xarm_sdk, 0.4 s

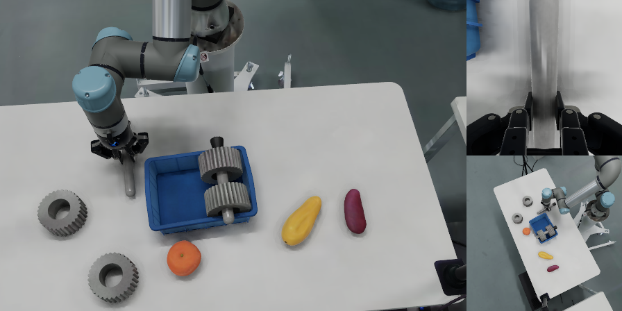R 513 22 19, 0 0 -100, 55 -83 0, 25. Camera 850 440 966, -42 -17 -89, -39 92 1
arm.set_servo_cartesian([513.1, 22.2, 18.5, -179.8, 0.1, 33.4])
arm.set_gripper_position(236)

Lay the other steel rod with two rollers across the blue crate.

arm.set_servo_cartesian([513.5, 23.1, 47.1, -179.9, 0.0, 33.4])
arm.set_gripper_position(0)
